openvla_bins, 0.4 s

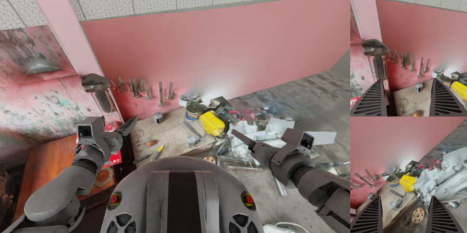R 284 90 557, -3 -19 98, 88 46 11, 119. L -220 8 558, 0 -48 88, 100 -1 -1, 119. Base. Camera 826, 0 -64 -77

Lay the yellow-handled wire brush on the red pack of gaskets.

128 128 128 128 128 128 253 128 128 128 128 128 128 253 129 127 128
